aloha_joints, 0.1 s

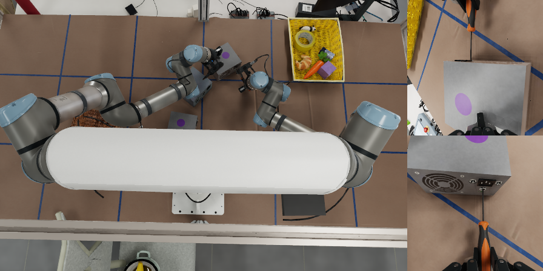R joints 37 -65 90 -66 98 31, 551 -256 43, 32 3 -95, 53 -83 16, 24. L joints -38 -159 -36 -149 -102 71, 689 -91 100, 39 -42 -82, -45 69 -57, 0. Camera -147 -9 1627, 25 -1 -97, 1 -100 1
[-0.662, -2.773, -0.636, -2.607, -1.783, 1.241, 0.00, 0.649, -1.142, 1.567, -1.149, 1.709, 0.542, 0.27]

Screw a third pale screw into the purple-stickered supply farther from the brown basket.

[-0.659, -2.769, -0.633, -2.600, -1.787, 1.242, 0.00, 0.769, -1.154, 1.417, -0.820, 2.074, 0.626, 0.00]
